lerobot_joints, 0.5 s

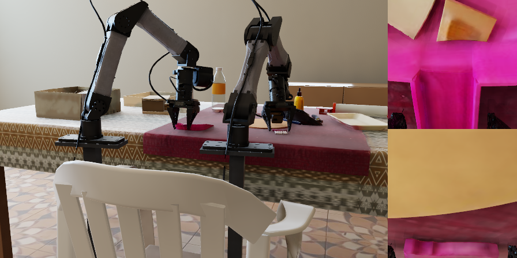R joints -17 127 90 -81 13 -24, 277 -352 15, -50 -9 -86, 18 -98 0, 67. L joints -51 109 73 -61 5 -42, 184 -18 24, -15 4 -99, -15 -99 -2, 50. Camera -1063 -323 261, 96 20 -19, 21 -98 0
{"right_j1.pos": -16.7, "right_j2.pos": 127.0, "right_j3.pos": 90.5, "right_j4.pos": -80.7, "right_j5.pos": 13.4, "right_j6.pos": -24.4, "right_grip.pos": 71, "left_j1.pos": -50.6, "left_j2.pos": 109.0, "left_j3.pos": 72.6, "left_j4.pos": -60.6, "left_j5.pos": 4.9, "left_j6.pos": -42.1, "left_grip.pos": 53}

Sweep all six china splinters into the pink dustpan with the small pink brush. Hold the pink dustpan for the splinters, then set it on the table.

{"right_j1.pos": -19.5, "right_j2.pos": 109.9, "right_j3.pos": 87.1, "right_j4.pos": -81.8, "right_j5.pos": 7.9, "right_j6.pos": -29.9, "right_grip.pos": 79, "left_j1.pos": -54.5, "left_j2.pos": 96.9, "left_j3.pos": 75.5, "left_j4.pos": -65.7, "left_j5.pos": -4.5, "left_j6.pos": -46.6, "left_grip.pos": 64}
